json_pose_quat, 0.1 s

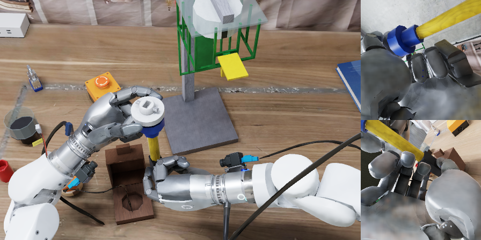R 432 82 159, 80 57 -20, 57 -82 -4, 18, tips -45 -146 237, -46 -176 237, -11 -127 172, 11 -127 167, 23 -134 139. L 430 90 324, -39 -88 27, 92 -40 1, 54, tips -78 134 221, -79 202 222, -32 148 127, -13 150 125, 2 166 111. Camera -5 -6 892, 60 6 -80, 7 -100 -2
{"right": {"position": [0.432, 0.082, 0.159], "rotation": [0.204, -0.743, -0.222, -0.598], "gripper": 0.018, "thumb": [-0.045, -0.146, 0.237], "index": [-0.046, -0.176, 0.237], "middle": [-0.011, -0.127, 0.172], "ring": [0.011, -0.127, 0.167], "little": [0.023, -0.134, 0.139]}, "left": {"position": [0.430, 0.090, 0.324], "rotation": [0.438, 0.506, 0.327, -0.667], "gripper": 0.054, "thumb": [-0.078, 0.134, 0.221], "index": [-0.079, 0.202, 0.222], "middle": [-0.032, 0.148, 0.127], "ring": [-0.013, 0.150, 0.125], "little": [0.002, 0.166, 0.111]}}

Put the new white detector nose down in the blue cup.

{"right": {"gripper": 0.000, "index": [-0.045, -0.176, 0.237]}, "left": {"position": [0.430, 0.089, 0.323], "rotation": [0.436, 0.507, 0.326, -0.669], "gripper": 0.074, "thumb": [-0.082, 0.126, 0.220], "index": [-0.083, 0.210, 0.220], "middle": [-0.032, 0.148, 0.128]}}
